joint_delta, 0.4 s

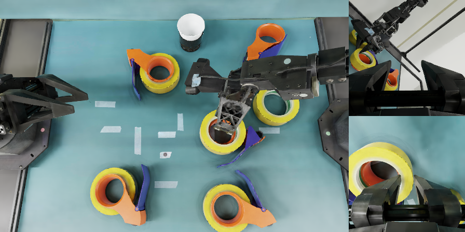R joints -10 8 26 2 54 11, 51 -121 70, -2 3 -100, 93 -37 -3, 20. L joints -4 -55 66 -15 -11 -36, -8 178 319, 0 -100 0, -64 0 77, 51. Camera -135 -4 679, 28 4 -96, 1 -100 -4

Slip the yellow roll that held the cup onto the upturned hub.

R502505499495501505530 L500500500500500500499
